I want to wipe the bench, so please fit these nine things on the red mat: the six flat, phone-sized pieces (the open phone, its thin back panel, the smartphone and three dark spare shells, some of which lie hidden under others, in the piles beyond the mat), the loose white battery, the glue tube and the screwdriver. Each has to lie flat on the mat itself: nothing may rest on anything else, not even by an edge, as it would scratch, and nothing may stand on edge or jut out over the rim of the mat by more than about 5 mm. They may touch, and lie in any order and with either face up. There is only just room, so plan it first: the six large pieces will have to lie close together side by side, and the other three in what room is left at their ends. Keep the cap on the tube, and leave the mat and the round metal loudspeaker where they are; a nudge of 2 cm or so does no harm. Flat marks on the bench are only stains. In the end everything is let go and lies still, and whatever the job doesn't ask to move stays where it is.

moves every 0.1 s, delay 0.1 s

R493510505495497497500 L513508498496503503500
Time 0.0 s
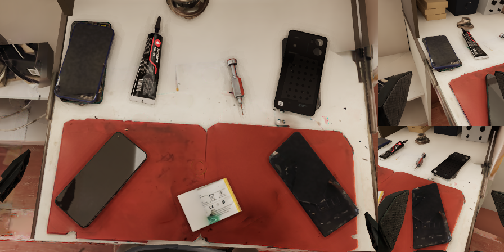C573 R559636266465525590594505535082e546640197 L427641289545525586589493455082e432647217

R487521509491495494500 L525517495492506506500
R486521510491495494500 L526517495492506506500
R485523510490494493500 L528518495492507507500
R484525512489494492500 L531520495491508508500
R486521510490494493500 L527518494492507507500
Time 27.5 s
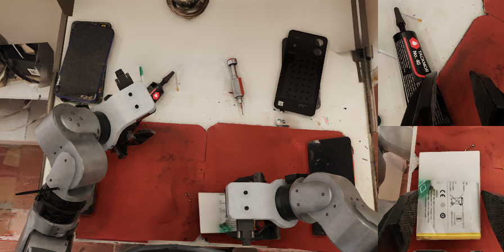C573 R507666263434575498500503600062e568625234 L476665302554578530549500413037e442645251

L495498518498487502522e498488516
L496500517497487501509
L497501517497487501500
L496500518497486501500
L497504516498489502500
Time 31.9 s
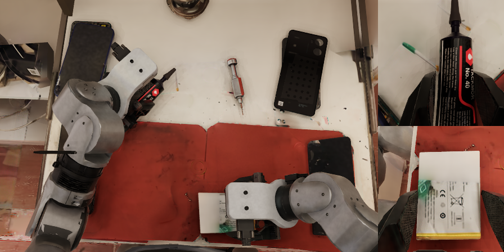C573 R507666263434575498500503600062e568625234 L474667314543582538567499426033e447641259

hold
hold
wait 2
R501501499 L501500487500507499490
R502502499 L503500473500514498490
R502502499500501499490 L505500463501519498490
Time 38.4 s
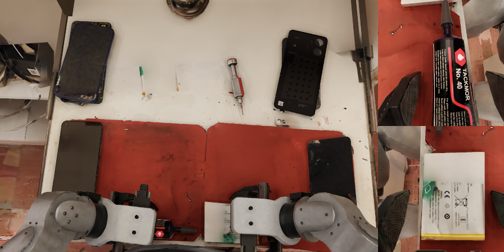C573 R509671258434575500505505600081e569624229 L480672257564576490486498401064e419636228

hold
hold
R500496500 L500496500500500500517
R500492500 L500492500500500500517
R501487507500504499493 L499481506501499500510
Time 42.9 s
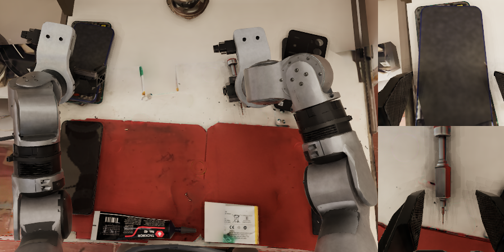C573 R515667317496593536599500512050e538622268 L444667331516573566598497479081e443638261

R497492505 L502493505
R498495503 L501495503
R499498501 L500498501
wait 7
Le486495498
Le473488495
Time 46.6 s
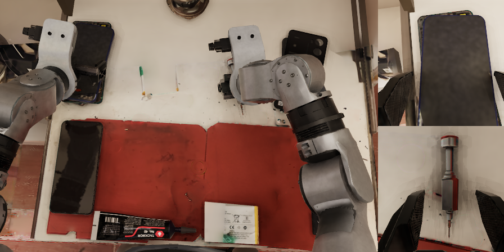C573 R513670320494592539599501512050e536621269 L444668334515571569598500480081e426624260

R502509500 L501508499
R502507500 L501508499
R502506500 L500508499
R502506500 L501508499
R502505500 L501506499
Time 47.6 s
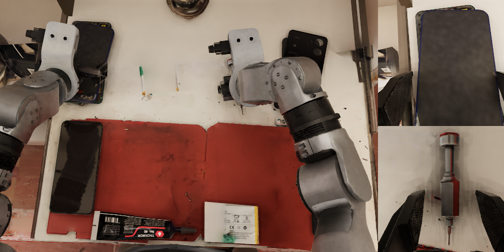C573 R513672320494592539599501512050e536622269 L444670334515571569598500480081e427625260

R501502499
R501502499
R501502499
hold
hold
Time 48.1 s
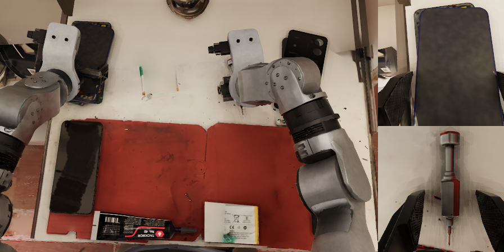C573 R513672320494592538599501512050e535622269 L445671334515571569598500479081e427625260

hold
R501501500500499500492 L499500499500500500492
R501501500500499500492 L499500500500500500492
R501501500500499499484 L500499500500500500486
R503500500500500499484 L500499500500500500488
R503500500500501499484 L500499500500500500492
R503501500500501499484 L500499500500500500492
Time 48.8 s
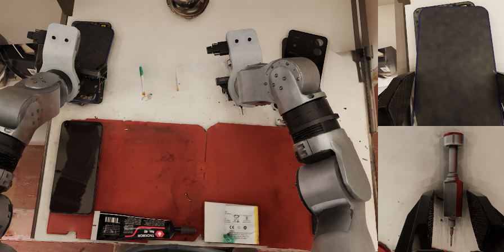C573 R513672320494592539599501513028e535622269 L444671333515571568598500479077e427625260

R501501500499500500484 L500499500500500500492
R500501499499500500487
R500501499499500500489
R499501499500500500493
R499501499500500500493
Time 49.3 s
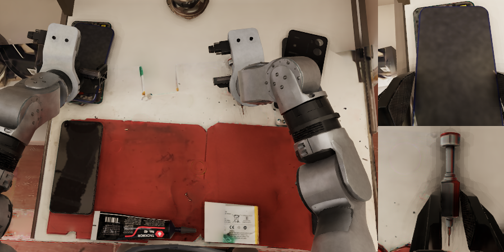C573 R513672320495592539599500513017e535621269 L445671333515571568598500479077e427625260

R499499499500500500493 L500498500
R499498499 L500497500
R499494499499498501490 L500493501
R498491499500496501490 L500490501
R497485500500494501490 L500486502
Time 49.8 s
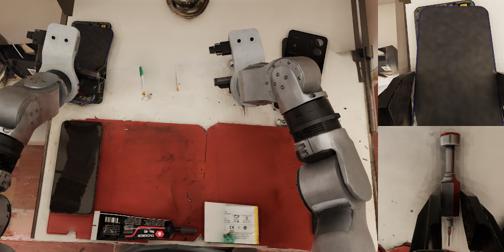C573 R514672320496592538599499513017e536621269 L444670333514572568598500479077e427625260

R495480502501493502490 L501484502
R494483503501495502490 L502488502
R495489503502497502490 L502493501
R494493503502498502490 L501497502
R494493504502499502490 L501497502
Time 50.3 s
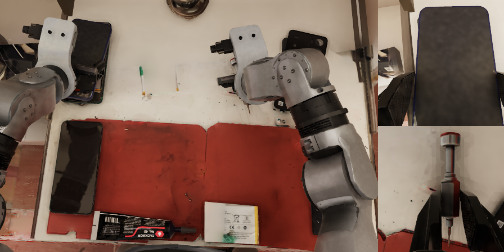C573 R515668319494593536598499519017e537619269 L444667333514572568598500479077e426623260

R496494503 L500497502
R496494504 L500497502
R496495503 L501497502
R497496502 L500498502
R498498501
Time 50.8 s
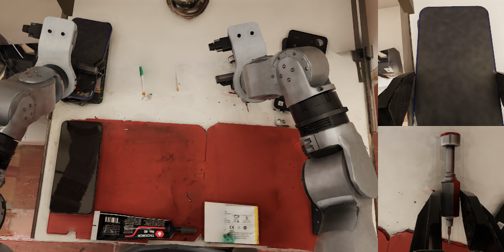C573 R514667320493593537598500519017e537619270 L444666333515572568598500479077e426623260

R499498501
hold
hold
R504499489500492500490 L507500491500499500490
R508499478500485500490 L513500482500498500490
R511500469500479500490 L519500475500497500490
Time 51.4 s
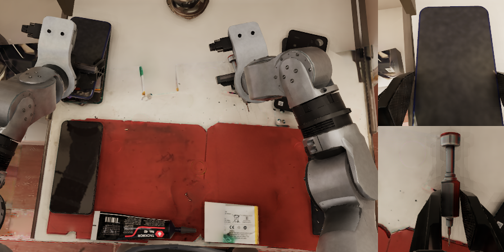C573 R516667317491592538597499525017e540619268 L445666331513571569598501481077e426624259

R507500465499477501490 L521498474500497500490
R507500465499477501490 L521497475500497499490
R508501464499477500490e533492483 L522498475500497499490
R509502465499477499490e533487482 L522499474500497499490
R510504464499478500490 L522499474500497499490
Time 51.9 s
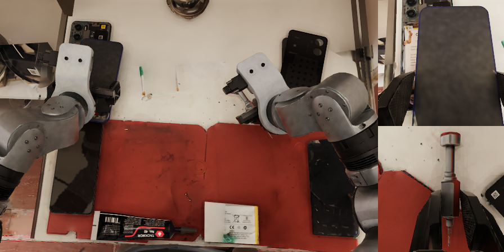C573 R520665305480592534585500552017e553620261 L452666321509571569599501486077e424629253

R505505462498477501490 L521499474
R511503465499478500490 L521500474500498499490
R510502467500478500490 L521501473
R511502467500478500490 L522501473499498499490
R510503467500478500490 L521502473
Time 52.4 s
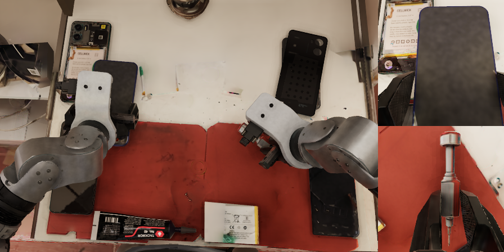C573 R524666289470592524563501577017e564613251 L459665311506571571600501491077e425634249

R511502468500478500490 L522504472
R511502468500479500490 L518506472
R512502468500479500490 L516506473e508515486
R511502467500478500490 L512506473e506513484
R512502467500478500490 L510505475
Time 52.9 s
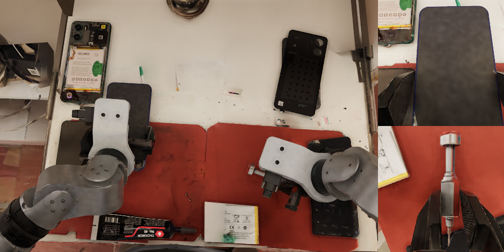C573 R529665275463592513536501593017e570604240 L466666300506571570600500492077e427639245

R512503468500481500490 L504504479
R511504471500486501490 L505505481
R509505475500490501490 L504505483
R506504483499494500490 L504504487
R506505486 L504504489
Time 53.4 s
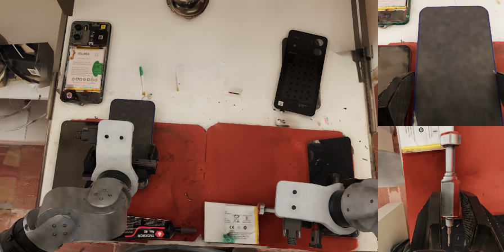C573 R532665262460592505514501599017e571596231 L467666294505571570600500492077e427642240

R507506487 L503505489
R509507486 L503506488
R507506488 L503505489
R507506489 L503505490
R507506490 L503505491
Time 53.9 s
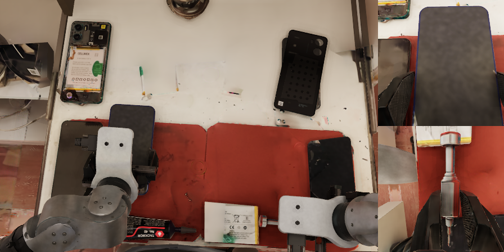C573 R533666258460591504512500599017e571593229 L467666291505570571600500492077e427642238

R507506490 L503505491
R507505490 L503505491
R507505490 L503505490
R507505492 L503505491
R506505494 L503504492
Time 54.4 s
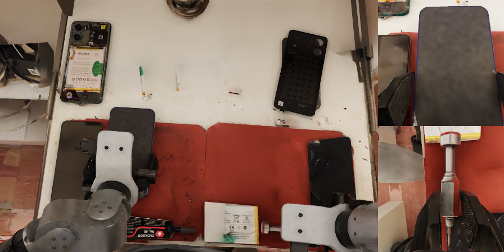C573 R534667256459591505512500599017e570592228 L467667290506570571600500492077e427643237

R506505495 L503504493
R506505495 L503504493
R506505495 L503505493
R506504495 L503505493
R506503497 L503503495
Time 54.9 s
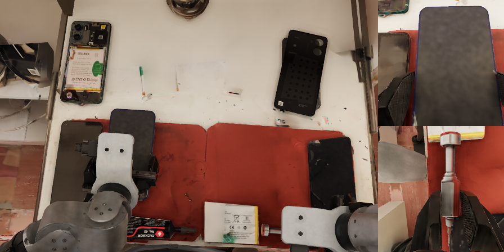C573 R534667255460591504512501599017e570591228 L467667289506571570600500492077e427643237

R504502499 L502501498
R502501499 L501501499
hold
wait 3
R499502498 L498501498
R499504496 L496501496
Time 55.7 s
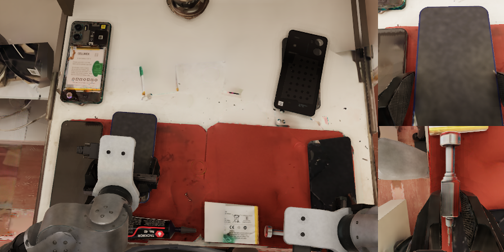C573 R535668255461592504513502599017e570591227 L468668288506572570600500491077e427643236

R499506496 L496502496
R499506497 L497502498
R498504499
R499503500 L499502499
R500502501 L500503498
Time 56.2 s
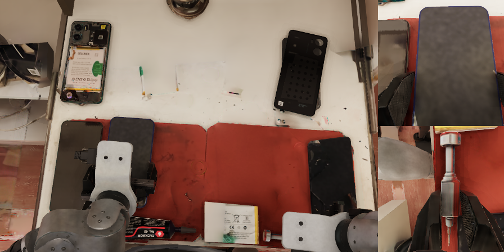C573 R535670253461592503513502599017e571592228 L466669287506572569600500491077e426643234

R501503501 L500503497
R501503501 L500502497
R500503500 L501502497
R500502500 L501502498
R500502500
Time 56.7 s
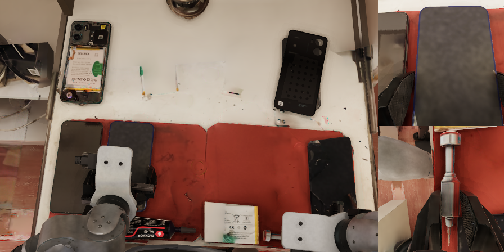C573 R535670253461592503513502599017e571593228 L466671285505572569600501491077e426643232

hold
hold
hold
hold
R499500501500500500534 L500500500500499500514
R499500501500500500534 L500500500500499500506
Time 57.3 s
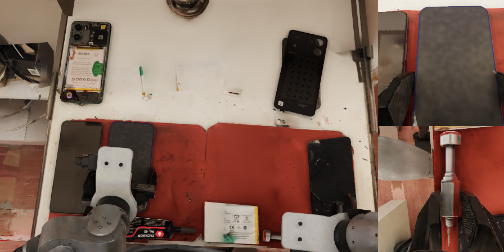C573 R535671253461592503513502599021e571593228 L466671285506572570600500491077e426643231

R500500501500500500525 L500500500500500500505
R500500501501500500506
hold
hold
hold
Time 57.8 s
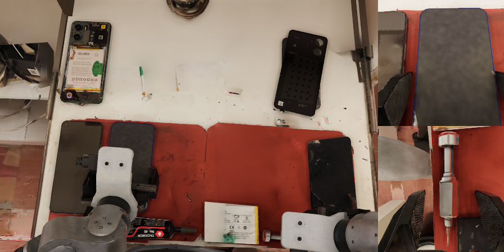C573 R535671254461592504513501599049e571593228 L467671285506571570600500492081e426643231

R500496499500500500533 L499498500
R500492499500500500533 L500497501
R499481502500501501520 L500495501
R497472505 L501494502
R497478515501509503500 L501493502
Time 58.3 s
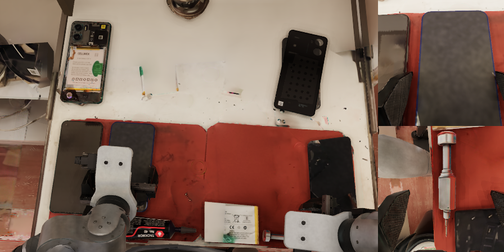C573 R536667254462592505513500599081e570591227 L466670286505571570600501492081e426643232

R496488523502515504500 L501493502
R499497529503520505500 L501494502
R503499533504522503500 L500494503
R504499533504523503500 L500494505
R503499533504522503500 L500495506
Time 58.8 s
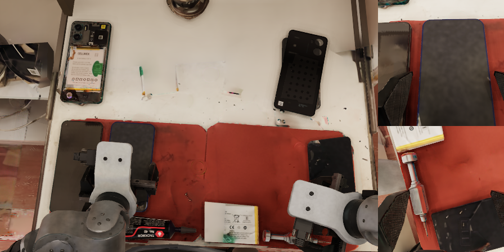C573 R535663265460590519538497593081e570591228 L467667287506571570600501492081e426642235

R504498533504522503500 L499495511
R504498533504522503500 L498495515
R505498533504522503500 L497494521
R505498533505522503500 L497494523
R504497534505522503500 L492496527500499500500
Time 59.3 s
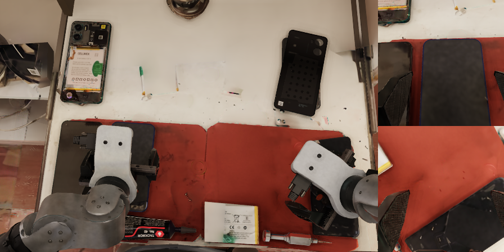C573 R536663277464587534562495578081e571596231 L467664293506570571600501491081e426641240

R504496534505522503500 L487498528
R504496534505522503500 L482499531501498499500
R505496533505522503500 L481498533502498499500
R504496534505522503500 L481497534503499499500
R504495534505522503500e496522514 L479496535504498500500
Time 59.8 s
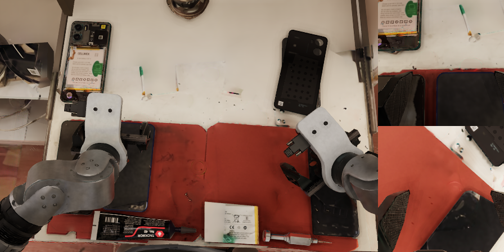C573 R538664291474583549583493555081e571603237 L463664304507570571600500491081e425637246

R504495534505522503500e495523514 L478496535503498500500
R505493535506522504500 L478496535503498500500
R506492536506522503500 L477496535503498500500
R505492535506521504500 L477496535503498500500
R504492535506521504500 L477496535503498500500
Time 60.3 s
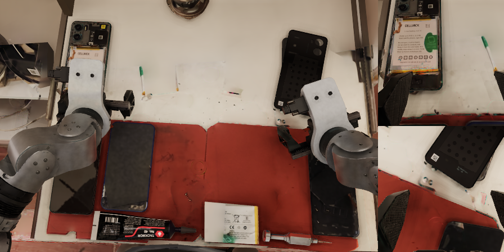C573 R539664304489579560596494526081e569612243 L456664318507568573600499491081e425633251

R504492535506522504500 L477497535503499500500
R504492536506522504500 L477497534503498500500
R504491535506521504500e481521517 L477496534503498500500
R504491525505515503500e486517511 L483496524503498500500
R505491524506514502500 L488500518
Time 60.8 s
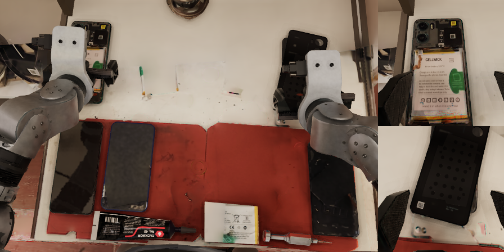C573 R540665318504575566600499495081e562620251 L448664333506566575600500492081e427629258

R509492524505514500500 L492502514
R502493524505514502500 L493501515503499499500
R504495521505510502500 L494500513503499499500
R503498516504507501500 L496498512503499499500
R502499513504504501500e490508505 L497496510
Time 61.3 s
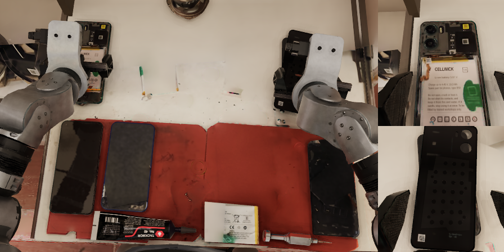C573 R543666325516573566598499478081e557624255 L445668336507566575600499492081e429629260

R498498511503502501500e490507504 L497496509
R499496511503502501500 L498495508
R501496510503502500500 L499494508
R498496510503501501500 L499494508
R497495510504501501500 L499494509
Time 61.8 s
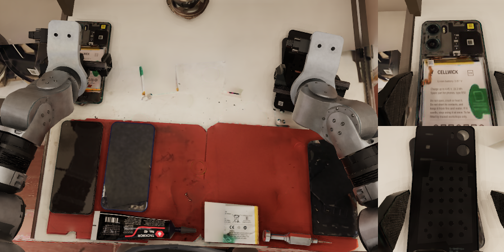C573 R544668327518573566597499475081e554626256 L445670337506566575600499492081e430629260

R497495509503501501500 L499494508
R496494508 L499492507
R497493506 L499492506
R496491506503499500500 L500491506
R495491506503499500500 L500491506
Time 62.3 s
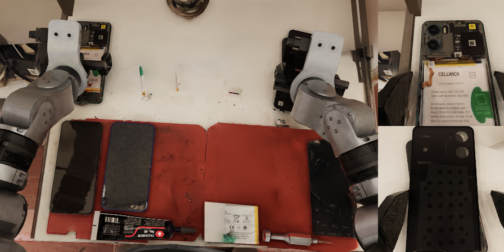C573 R544669328519573566596500473081e553627257 L445670338506566575600499492081e431629261

R495491506503499500500 L500491506
R496493504 L500494504
R497495503 L499496503
R498497502 L500497502
R500498501 L500498501
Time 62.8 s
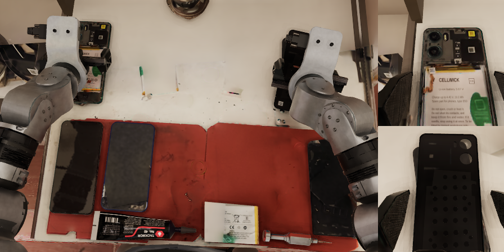C573 R543667329518571568597500474081e553626257 L445669339506564576600499493081e431628261

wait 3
R501502500 L501501500500500501500
R502504500500501501500 L503503501500500502500
R502506501 L502505501
R501508500 L501506501
R501509500 L498508501
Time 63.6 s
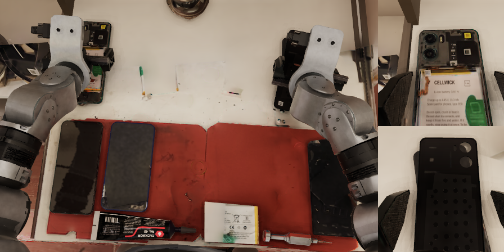C573 R543667330518570569596501473081e553627258 L446669340506564577600500492081e432629262

R501509499 L499508501
R501508499 L499506500
R501508499 L499505500
R501509499 L500505500
R501508499 L500507500
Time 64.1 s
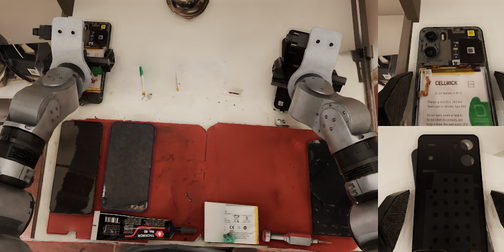C573 R543669330518570569596502473081e552627258 L445671340505564577600500493081e433629262

R502508498 L499506500
R501506499 L499505500
R501506498 L499503500
R501505498 L500502500
R500504498
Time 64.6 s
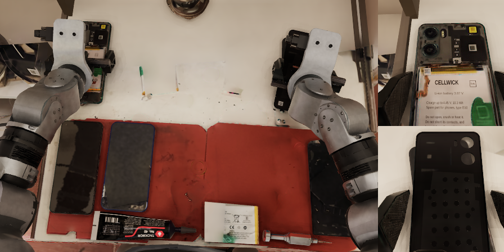C573 R544671330518570569596502473081e552627258 L445672340505564577600500493081e433630262

R500504498
R500504498
R500503498
R501503499
R500501499
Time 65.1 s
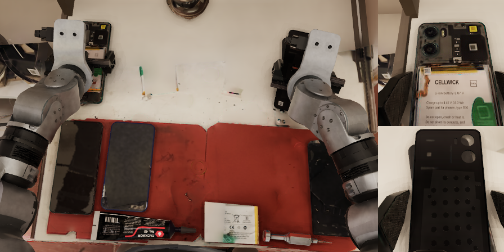C573 R543671330518571568596501473081e552628258 L445673340505564577600501493081e433630262

hold
hold
hold
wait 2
R501500500500501501489
R501500500500501501489
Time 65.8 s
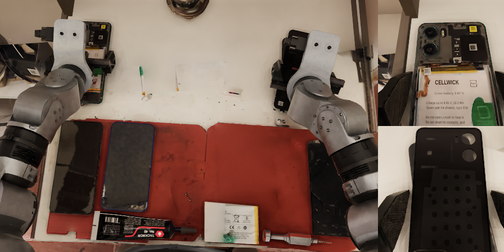C573 R543672330518571568596501473077e552628258 L445673340505564577600501493081e433630262

R501500500500501500493
hold
hold
hold
R499500500500500501490 L500500499500500500480
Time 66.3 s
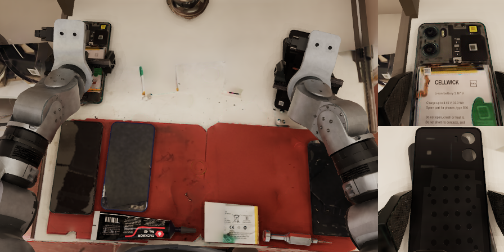C573 R544672330519571568596501472074e552628258 L445673340505564577600501493081e433630262

L500500500500500500480
R499500500500500500504 L500500500500500500488
L500500499500500500488
L500500500500500500488
R500499500 L500499500
